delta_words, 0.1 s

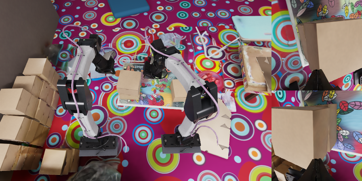R 39 726 460, -45 89 9, 88 46 -13, 0. L -140 722 486, 43 90 4, 89 -42 -20, 0. Camera 919, -2 89 46, 100 2 0

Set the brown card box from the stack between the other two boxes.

R left 1 down 7 near 2 tipnear 2 tipright 1 L left 3 down 9 near 2 tipnear 1 tipleft 1
